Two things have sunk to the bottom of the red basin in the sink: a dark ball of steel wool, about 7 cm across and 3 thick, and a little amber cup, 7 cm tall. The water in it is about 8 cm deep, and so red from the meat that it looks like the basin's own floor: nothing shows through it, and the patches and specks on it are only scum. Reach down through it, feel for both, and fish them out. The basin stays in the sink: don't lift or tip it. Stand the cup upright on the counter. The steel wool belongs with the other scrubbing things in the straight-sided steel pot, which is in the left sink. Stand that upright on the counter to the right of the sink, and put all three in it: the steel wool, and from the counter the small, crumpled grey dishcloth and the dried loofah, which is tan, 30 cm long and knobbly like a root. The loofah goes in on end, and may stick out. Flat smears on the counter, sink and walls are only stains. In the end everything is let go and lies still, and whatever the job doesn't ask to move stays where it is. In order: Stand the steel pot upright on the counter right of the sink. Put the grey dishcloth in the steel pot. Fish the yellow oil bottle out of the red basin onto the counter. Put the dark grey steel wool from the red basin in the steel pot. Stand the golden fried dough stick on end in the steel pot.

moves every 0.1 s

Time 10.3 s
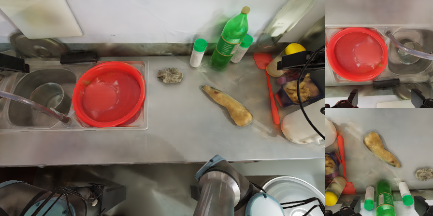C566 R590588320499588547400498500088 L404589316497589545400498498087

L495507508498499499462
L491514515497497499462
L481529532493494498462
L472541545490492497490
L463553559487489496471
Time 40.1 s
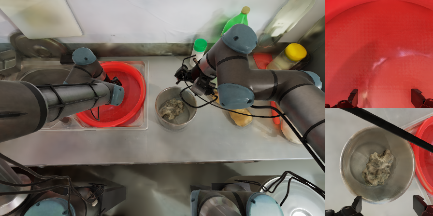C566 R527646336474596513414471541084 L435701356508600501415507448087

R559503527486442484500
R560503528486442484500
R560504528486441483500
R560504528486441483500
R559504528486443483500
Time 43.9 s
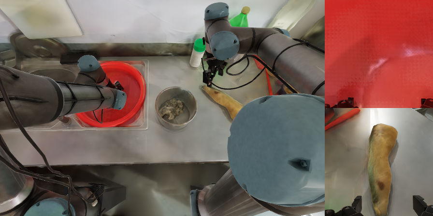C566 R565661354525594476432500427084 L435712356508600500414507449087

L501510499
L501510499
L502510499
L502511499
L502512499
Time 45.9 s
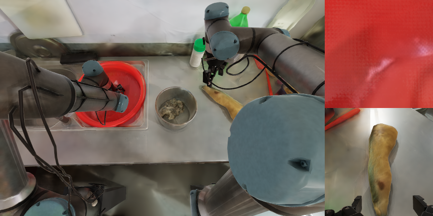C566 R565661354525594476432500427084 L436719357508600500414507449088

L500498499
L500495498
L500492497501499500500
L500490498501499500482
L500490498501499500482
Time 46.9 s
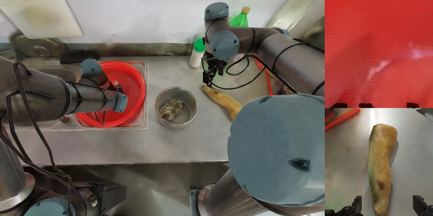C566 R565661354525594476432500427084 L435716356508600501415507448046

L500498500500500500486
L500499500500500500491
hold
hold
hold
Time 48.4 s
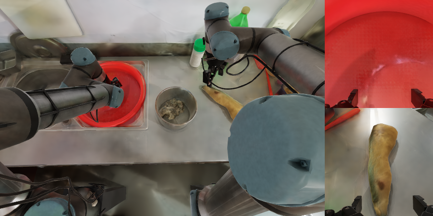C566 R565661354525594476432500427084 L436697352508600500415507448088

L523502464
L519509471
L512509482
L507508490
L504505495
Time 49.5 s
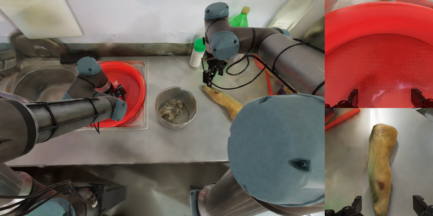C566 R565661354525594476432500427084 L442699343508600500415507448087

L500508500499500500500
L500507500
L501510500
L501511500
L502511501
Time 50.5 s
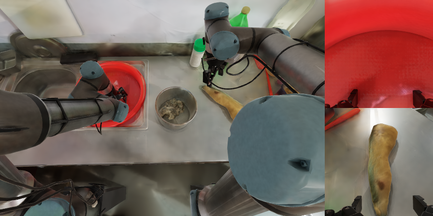C566 R565661354525594476432500427084 L442705343508600500415506448087

L501509500
L501509500
L501509500
L501510500
L501510500
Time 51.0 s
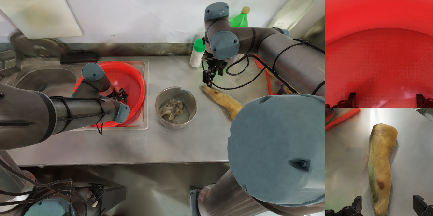C566 R565661354525594476432500427084 L442708343508600500415506448087

L501510500
L501509500
L501509500
L501509500
L501509500
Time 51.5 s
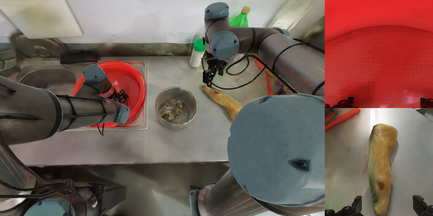C566 R565661354525594476432500427084 L442711343508600500415506448087

L501509501
L502510501
L502510501
L502511501
L502510501
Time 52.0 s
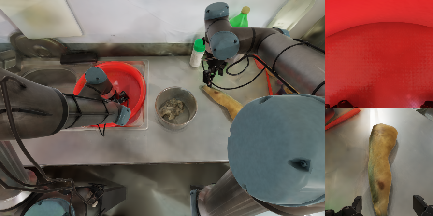C566 R565661354525594476432500427084 L443714343508600499415506448087

L501509501
L501507501
L501506501
L501506501
L501506501
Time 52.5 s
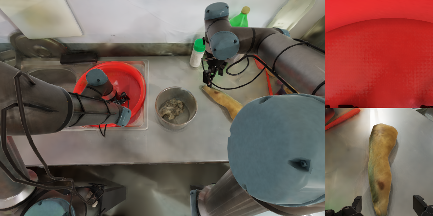C566 R565661354525594476432500427084 L443717343508600499415506448087

L501506501
L501506501
L502506501
L502506501
L502506501
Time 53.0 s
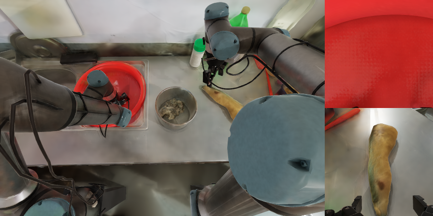C566 R565661354525594476432500427084 L443719343508600499415506448087

L501505501
L501505501
L501505501
L501506501
L501506501
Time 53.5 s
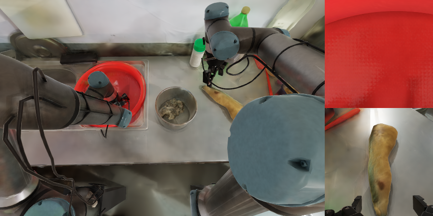C566 R565661354525594476432500427084 L443721343508600499415506448087

L501506501
L501506501
L502505501
L500500500
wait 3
L500496501
L500493501
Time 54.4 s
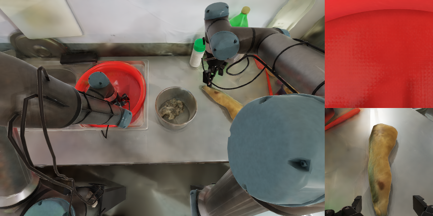C566 R565661354525594476432500427084 L443722343508600500415506448088

L500491501500500500482
L500490502501500500483
L500490503501500500460
L499491502501500500460
L499493501500500500460
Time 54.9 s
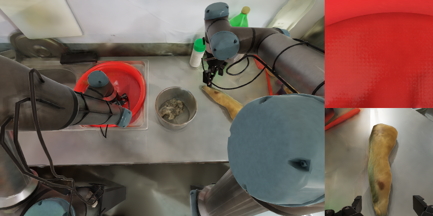C566 R565661354525594476432500427084 L443719343508600500415506448066

L500494501500500500464
L500496501500500500472
L500496501500500500472
L500497501501500500472
L500497502
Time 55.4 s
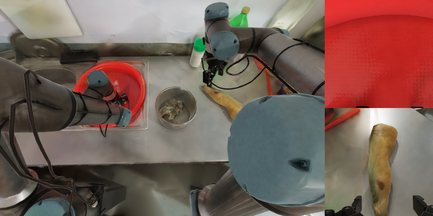C566 R565661354525594476432500427084 L443718343507600500415506448062

L500498502
hold
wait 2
L499491499
L498481499
L497466501499500501490
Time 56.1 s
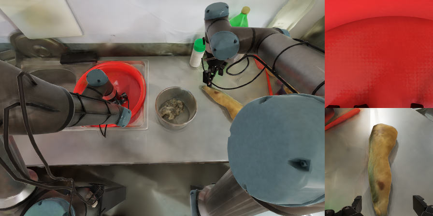C566 R565661354525594476432500427084 L443716344508600501415507448062

L496453502499500502490
L494440505499500504490
L493430508499500505490
L493430508499500505490
L494433507499500505490
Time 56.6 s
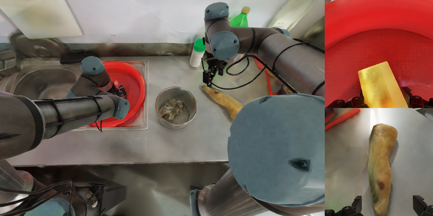C566 R565661354525594476432500427084 L441699345504600500414503448061

L495446506499500504490
L496457504500500504490
L497472503
L499483502
L499491501
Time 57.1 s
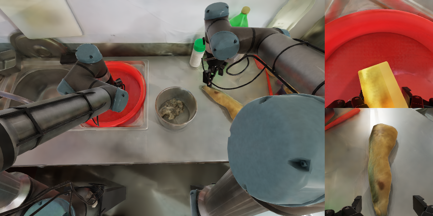C566 R565661354525594476432500427084 L440687347500600500414500448061

L500495501
L500498500
hold
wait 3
L503492494
L506484488
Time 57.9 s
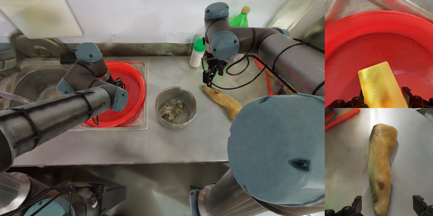C566 R565661354525594476432500427084 L441685346500600500414500448061

L512470472500501499490
L518460457
L527461437499502500490
L534465420
L539477408499503500490
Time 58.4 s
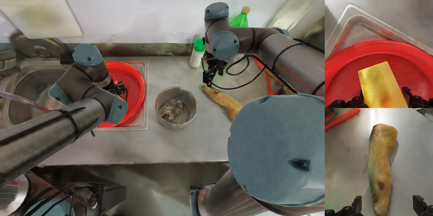C566 R565661354525594476432500427084 L447675333500600500414500449061

L542487400
L541495399500503500490
L540500401
L535505411
L531508422500502500490
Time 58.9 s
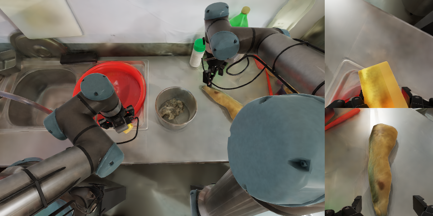C566 R565661354525594476432500427084 L460672303500600500412500452061

L522520441
L516531458
L509537474
L505539485
L502535492
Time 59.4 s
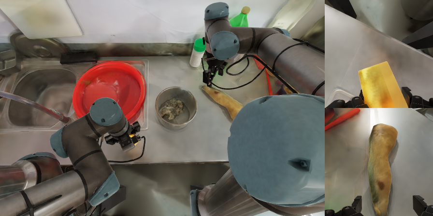C566 R565661354525594476432500427084 L465680291500600500412500453061

L500530496
L500522498
L499514499
L499508499
L499505499
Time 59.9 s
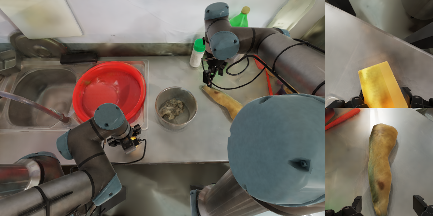C566 R565661354525594476432500427084 L465686291500600500412500453061

L499503499
L499502499
hold
L500501499500500500526
L500500500500500500526
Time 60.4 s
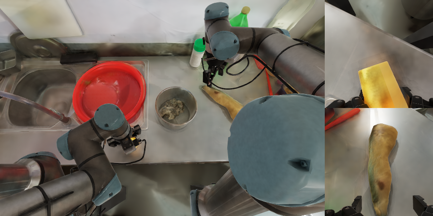C566 R565661354525594476432500427084 L465687291500600500412500453061

L500500500500500500526
L500500500500500500526
L501499499495498496525
L502498498490496492510
L505497497480491485500
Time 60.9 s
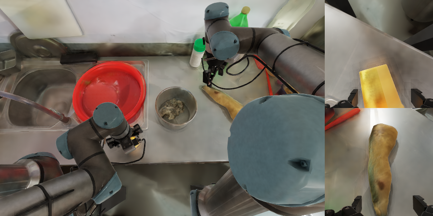C566 R565661354525594476432500427084 L465687290503600496413500451087

L507495496472487478500
L509494495465483473500
L510493494460481469500
L510492495462481470500
L510492497465482472500
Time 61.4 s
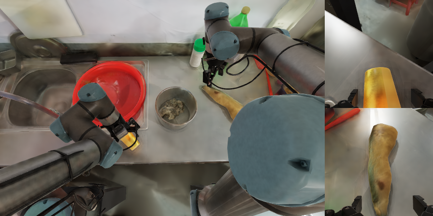C566 R565661354525594476432500427084 L467686287531588464422502438087

L508493499472485477500
L506494500478488482500
L504495501486492488460
L502497501491495492460
L501498501495497496460
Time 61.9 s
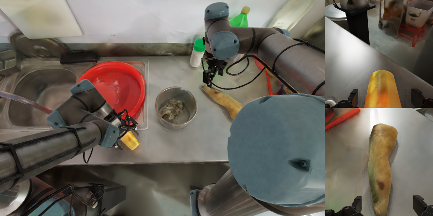C566 R565661354525594476432500427084 L469684287550572451430500429083

L501499501498499498490
L500499501499499499460
L500499501500500500460
L500500501500500500460
L500500501500500500460
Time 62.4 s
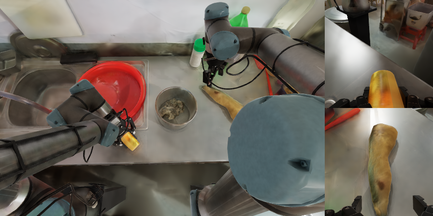C566 R565661354525594476432500427084 L469684287551571451430500428052

L500500501500500500460
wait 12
L500494500
L500488500501500501490
L500486500506500506490
L500486501510500511490
L499486501519500519490
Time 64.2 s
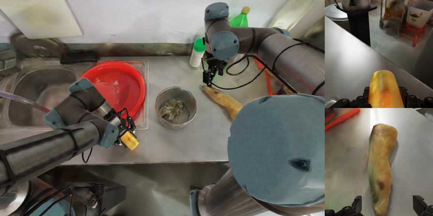C566 R565661354525594476432500427084 L469682287548575453430500428052

L498486502525500526490
L498485503532500533490
L497483504537499537490
L497485505540499540490
L497486506542499541490
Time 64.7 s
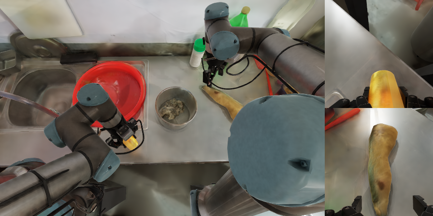C566 R565661354525594476432500427084 L468678287516597481430497428052

L497491506543500541490
L498495507544500541490
L499497507542501539490
L499499506539501537490
L500499506534502532490
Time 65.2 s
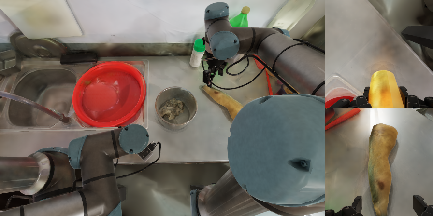C566 R565661354525594476432500427084 L466677288473594522432498427051

L501499505529502527490
L502502503522502520490
L502505502517501515490
L501510501511501509490
L501514501506500506490
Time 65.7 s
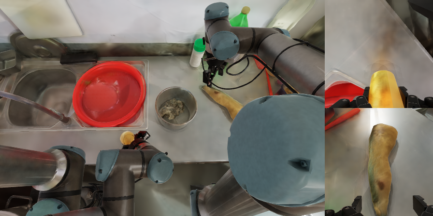C566 R565661354525594476432500427084 L467679289456579542431500428051

L501512501503500503490
L500509500
L500505500
L500502500
hold
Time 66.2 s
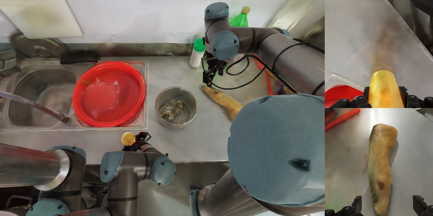C566 R565661354525594476432500427084 L467681289454578543431499428051

hold
L500500500500500500536
L500500500500500500536
L500500500500500500536
L500500500500500500536
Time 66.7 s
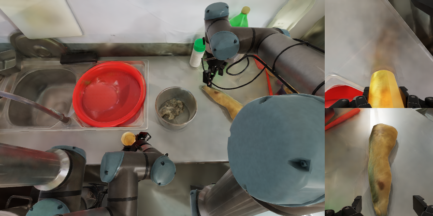C566 R565661354525594476432500427084 L467681290454578543431499428060

L501489499500500500535
L503477497500500500520
L505458496499500498507
L507443494497500496500
L505437496492500491500
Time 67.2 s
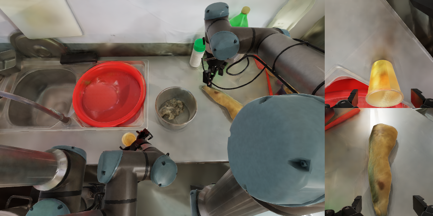C566 R565661354525594476432500427084 L468673289455578543431500428087

L503435499487501486500
L494451513485502484500
L487467526485503484500
L475488548485505484500
L466503566486507485500
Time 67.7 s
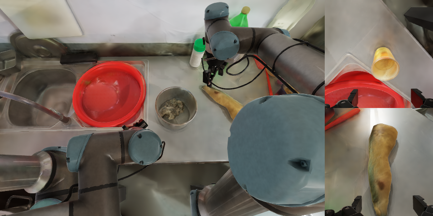C566 R565661354525594476432500427084 L466660294468590531429499429087

L458515581486509485500
L451522592487510485500
L447526598487511485500
L445527602487511484500
L444528604487511484500
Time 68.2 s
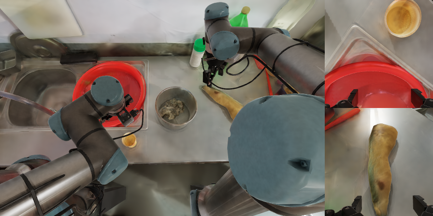C566 R565661354525594476432500427084 L453667320485597519423500437087

L443529605487511484500
L444532604487511484500
L444536602487511485500
L451544590489509487500
L457552578491508489500
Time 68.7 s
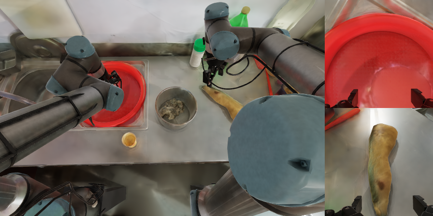C566 R565661354525594476432500427084 L437677350501600505416504445087

L466561561494505492500
L473567547496504494500
L480572535497502496500
L485576526498501498500
L489574520
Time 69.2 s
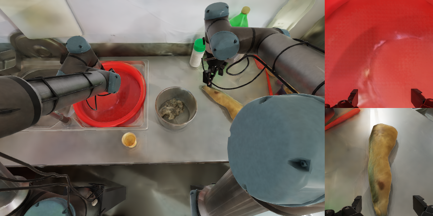C566 R565661354525594476432500427084 L430697364507600500415506448087

L491571516
L493559512
L494548510
L496533507
L497520504
